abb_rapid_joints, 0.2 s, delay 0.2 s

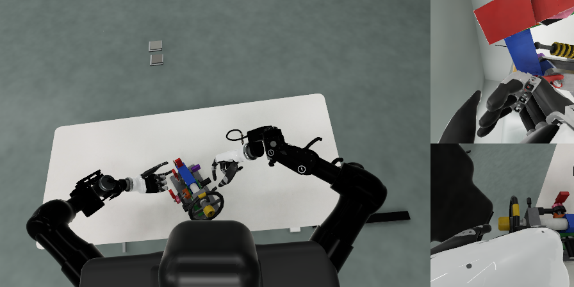R joints 98 -41 5 93 -7 41 -37, 295 -39 325, -63 59 -50, 77 39 -50, 30, tips -36 121 221, -30 167 204, -40 120 159, -60 125 150, -80 130 142. L joints -79 42 34 -78 -70 -13 29, 421 141 148, 62 -78 4, -8 -11 -99, 71, tips 35 100 227, 27 186 204, 41 123 159, 61 128 151, 82 135 145. Camera 22 -29 1224, 41 -1 -91, -6 -100 -2
T_ROB_R: MoveAbsJ [97.7,-41.1,5.5,92.6,-6.9,40.9,-37.3], vmax, fine, tool0;
T_ROB_R: g_MoveTo 30.1;
T_ROB_R: Set_thumb [-36.3,120.6,221.4];
T_ROB_R: Set_index [-30.2,166.5,204.4];
T_ROB_R: Set_middle [-39.6,119.9,158.6];
T_ROB_R: Set_ring [-60.0,125.0,150.0];
T_ROB_R: Set_little [-80.1,129.9,142.2];
T_ROB_L: MoveAbsJ [-79.0,42.4,33.6,-77.8,-69.6,-12.9,29.0], vmax, fine, tool0;
T_ROB_L: g_MoveTo 70.6;
T_ROB_L: Set_thumb [35.3,100.2,226.8];
T_ROB_L: Set_index [26.8,186.1,204.4];
T_ROB_L: Set_middle [41.0,122.7,159.2];
T_ROB_L: Set_ring [61.3,127.8,151.1];
T_ROB_L: Set_little [81.7,134.6,144.6];

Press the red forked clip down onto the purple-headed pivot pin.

T_ROB_R: g_MoveTo 33.7;
T_ROB_R: Set_thumb [-36.3,121.3,221.2];
T_ROB_R: Set_index [-30.3,166.2,204.4];
T_ROB_R: Set_middle [-39.5,119.9,158.5];
T_ROB_R: Set_little [-80.1,129.9,142.0];
T_ROB_L: MoveAbsJ [-79.4,42.6,34.0,-78.3,-68.4,-14.2,28.7], vmax, fine, tool0;
T_ROB_L: g_MoveTo 75.3;
T_ROB_L: Set_thumb [35.3,100.4,226.8];
T_ROB_L: Set_index [27.1,185.4,204.7];
